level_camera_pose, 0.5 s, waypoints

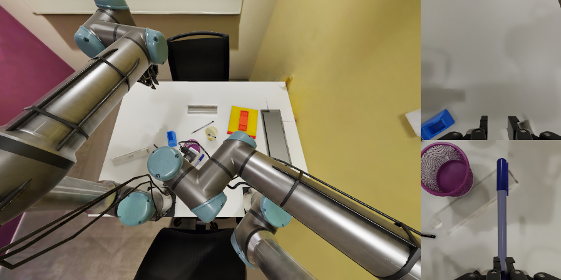R -102 592 49, 0 100 -2, 82 -1 -57, 8. L -276 501 479, 0 100 0, 36 1 93, 26. Camera 764, 0 94 35, 100 0 0
R475648262500600498582499443008 L431625370500600500536501593026

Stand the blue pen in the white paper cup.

R474647288462582458563491423000
